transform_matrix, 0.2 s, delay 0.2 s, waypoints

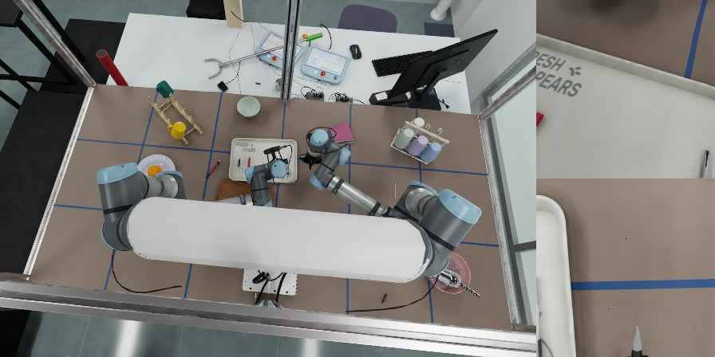R 535 -177 84, 0 0 -100, -2 -100 0, 10. L 529 20 69, 48 9 -87, 35 -93 10, 20. Camera -146 8 1650, 35 2 -94, 8 -100 1
right matrix: 1.000 -0.022 -0.005 0.535 -0.022 -1.000 -0.004 -0.177 -0.005 0.004 -1.000 0.084; gripper: 0.010
left matrix: 0.807 0.347 0.479 0.529 0.350 -0.933 0.087 0.020 0.477 0.098 -0.874 0.069; gripper: 0.020

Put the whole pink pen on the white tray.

right matrix: 1.000 -0.031 -0.002 0.535 -0.031 -1.000 0.000 -0.158 -0.002 0.000 -1.000 0.081; gripper: 0.000
left matrix: 0.759 0.490 0.428 0.520 0.493 -0.863 0.113 0.054 0.425 0.126 -0.897 0.072
